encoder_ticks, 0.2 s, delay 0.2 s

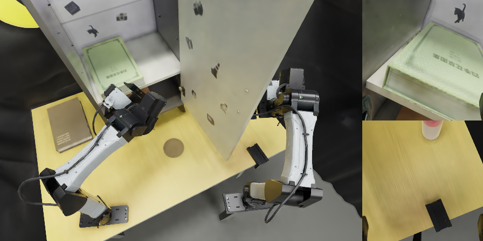R joints -14 77 98 -85 -6 -10, 272 -356 303, 45 0 -89, -3 -100 -2, 98. L joints -49 91 97 -59 -78 -74, 341 171 380, 82 56 -16, 57 -73 37, 96. Camera -122 -19 971, 50 -3 -87, -10 -100 -2
1891,2925,3166,1083,1976,1930,98,1494,3087,3155,1378,1156,1201,96

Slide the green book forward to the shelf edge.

1891,2925,3166,1083,1976,1930,98,1573,3036,3061,1600,1195,1381,96
